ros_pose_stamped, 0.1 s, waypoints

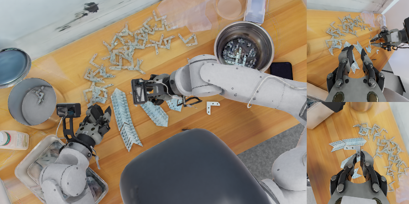R 381 -52 133, 26 65 -71, 94 -33 4, 10. L 377 73 170, 56 -67 -49, -44 -74 51, 20. Camera 172 14 1285, 14 -7 -99, -44 -90 0
right_pose: {position: {x: 0.3807, y: -0.0517, z: 0.1330}, orientation: {x: -0.748, y: -0.544, z: -0.320, w: 0.205}}
right_gripper: {position: 0.0099}
left_pose: {position: {x: 0.3767, y: 0.0728, z: 0.1701}, orientation: {x: 0.858, y: -0.108, z: 0.367, w: 0.344}}
left_gripper: {position: 0.0197}

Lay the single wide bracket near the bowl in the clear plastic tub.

right_pose: {position: {x: 0.3854, y: -0.0323, z: 0.1387}, orientation: {x: -0.747, y: -0.527, z: -0.343, w: 0.218}}
right_gripper: {position: 0.0000}
left_pose: {position: {x: 0.3633, y: 0.0533, z: 0.1745}, orientation: {x: 0.865, y: -0.068, z: 0.342, w: 0.361}}
left_gripper: {position: 0.0205}
